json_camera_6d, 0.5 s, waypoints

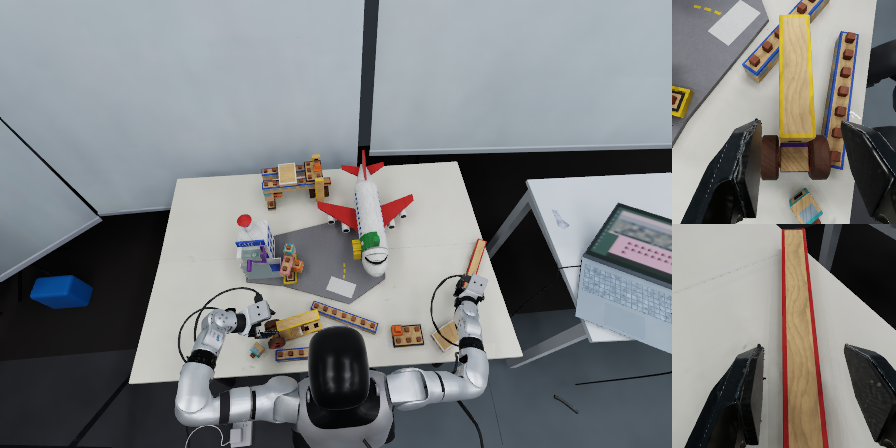R 441 195 1153, 38 -42 83, 90 37 -23, 51. L -175 278 990, 70 18 69, 30 81 -51, 51. Camera 1153, -2 -52 -85
{"right": {"position": [0.441, 0.195, 1.153], "rotation": [0.209, -0.831, -0.515, 0.901, 0.369, -0.229], "gripper": 0.051}, "left": {"position": [-0.175, 0.278, 0.990], "rotation": [0.652, -0.563, -0.507, 0.296, 0.806, -0.513], "gripper": 0.051}}

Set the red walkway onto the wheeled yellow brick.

{"right": {"position": [0.443, 0.199, 1.154], "rotation": [0.198, -0.838, -0.508, 0.901, 0.360, -0.243], "gripper": 0.052}, "left": {"position": [-0.175, 0.278, 0.990], "rotation": [0.653, -0.563, -0.508, 0.296, 0.806, -0.513], "gripper": 0.051}}
